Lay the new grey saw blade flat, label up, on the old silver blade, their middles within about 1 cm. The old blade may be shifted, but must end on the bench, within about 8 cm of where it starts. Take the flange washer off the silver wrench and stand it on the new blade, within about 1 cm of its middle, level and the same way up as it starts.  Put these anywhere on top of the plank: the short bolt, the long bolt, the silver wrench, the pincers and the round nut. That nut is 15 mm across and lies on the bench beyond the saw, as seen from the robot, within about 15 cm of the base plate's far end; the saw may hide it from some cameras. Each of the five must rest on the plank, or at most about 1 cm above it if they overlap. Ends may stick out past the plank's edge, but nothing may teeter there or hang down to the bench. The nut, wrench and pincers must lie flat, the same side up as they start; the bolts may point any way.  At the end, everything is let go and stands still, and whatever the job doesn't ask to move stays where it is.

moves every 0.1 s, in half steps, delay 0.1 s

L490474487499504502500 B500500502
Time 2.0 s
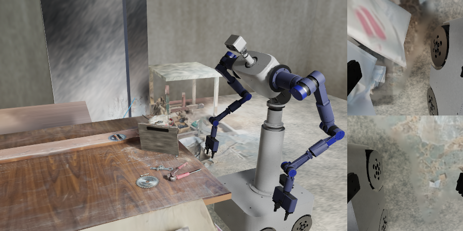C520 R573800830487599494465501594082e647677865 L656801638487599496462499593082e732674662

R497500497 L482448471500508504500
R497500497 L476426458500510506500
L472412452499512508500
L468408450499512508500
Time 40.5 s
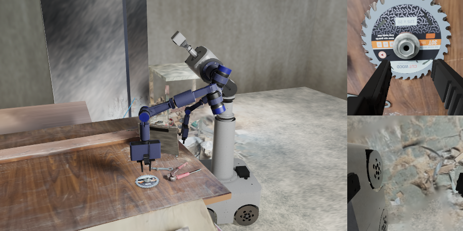C520 R519800901486599497493502600082e601677914 L459699598500600499402500479032e542600609

L507506513502500498500e504504498
L521518547e517514496
L537528584500502496500e533524491
L547526606500504498500e543530493
L551518606e549528491
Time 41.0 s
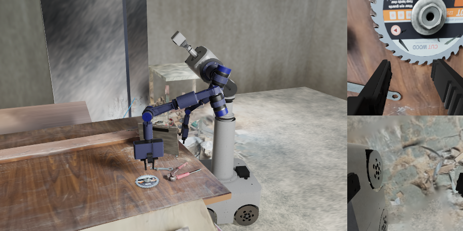C520 R519800901486599497493501600082e601677914 L466704614501600500402501480032e547603609

L545508587500502502500e545522495
L530504554e531512495
L514502520e514504498
L504500504
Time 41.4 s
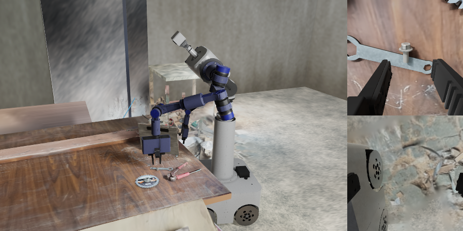C520 R519800901486599497493501600082e601677914 L472705626500600500402500480032e553606608

hold
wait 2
L502512496500502502500
L505522492
L507526493
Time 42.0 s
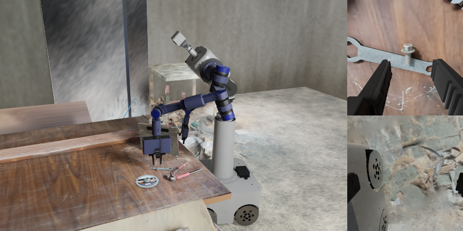C520 R519800901486599497493501600082e601677914 L473707626500600500402500481032e553607608

L507528495
L504528496
L502526498
L500518500
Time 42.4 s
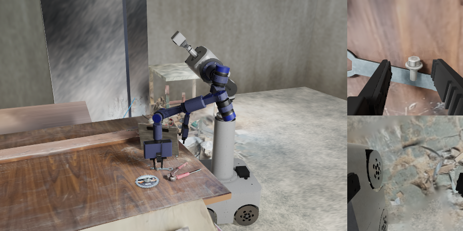C520 R519800901486599497493501600082e601677914 L474712625500600500402500481032e553607608

L502512500
L500506500500500500467
L500502500500500500467
L500500500500500500480
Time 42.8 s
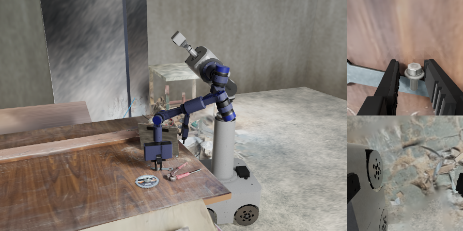C520 R519800901486599497493501600082e601677914 L474713625500600500402500481015e553608608

L500502500500500500486
L500502500500500500486
L500500500500500500486
L500492500
L502486500
L490456495
L479430490
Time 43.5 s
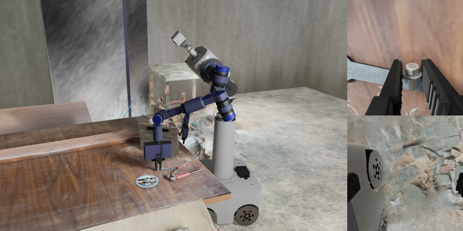C520 R519800901486599497493501600082e601677914 L473710625500600500402500481015e552607608

L456418483
L436414475
L457448485
L486484498
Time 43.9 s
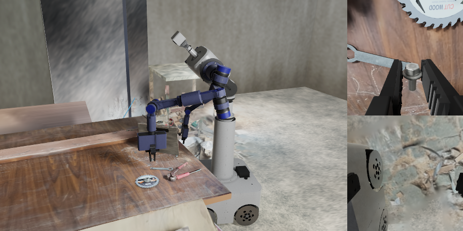C520 R519800901486599497492501600082e600677914 L463694621499600500402498481015e550604608

hold
hold
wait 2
L494500503500504500490e496500502
L478498516498514500490e475494505
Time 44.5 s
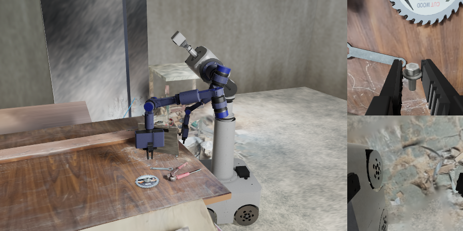C520 R519800902486599497493501600082e601677914 L463694621499600500402499482015e546602609

L454494533496528500490e448486513
L432490553496544500490e421482522
L415492575496556500490e400480531
L404496600494564497490e382482545
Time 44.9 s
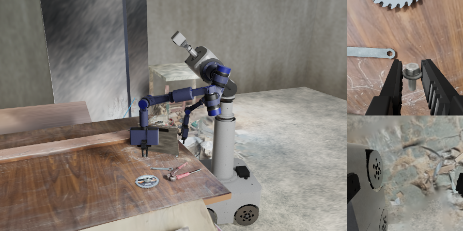C520 R519800901486599497492502600082e600677914 L451692630499600497401500513015e533600614

L398498625494570497490e370484562
L399504650496578498490e367488578
L407508671498582498490e369494592
L420514692498584496490e374500607
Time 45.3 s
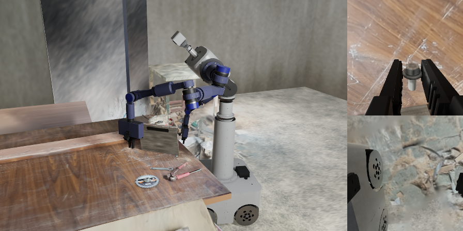C520 R519800901486599497492501600082e600677914 L430693660499600494424503564015e507597629

L437518704500582496490e382506618
L455522710502580496490e398512624
L474524704502574496490e414516623
L493524694502568496490e431518619
